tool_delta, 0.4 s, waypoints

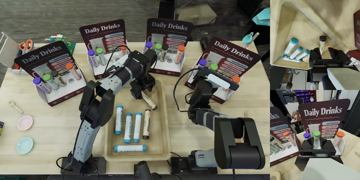R 355 700 429, 52 16 84, 84 7 -53, 27. L 36 796 358, 13 99 -10, 76 -4 64, 45. Camera 844, -1 90 43, 100 2 0

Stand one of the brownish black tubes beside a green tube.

R493497507499497499483 L502493525504495499499
